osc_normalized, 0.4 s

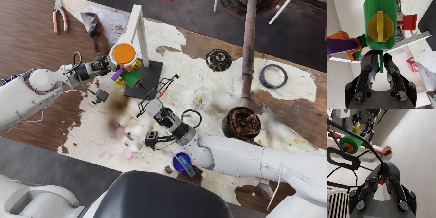R 368 91 263, 39 86 33, -58 -5 81, 4. L 497 253 228, 60 -79 -16, 15 30 -94, 9. Camera 203 4 833, 27 7 -96, 26 -97 0

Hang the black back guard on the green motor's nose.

[0.009, 0.025, 0.012, 0.000, 0.000, 0.000, 1.00, 0.000, 0.000, 0.000, 0.000, 0.000, 0.000, 1.00]
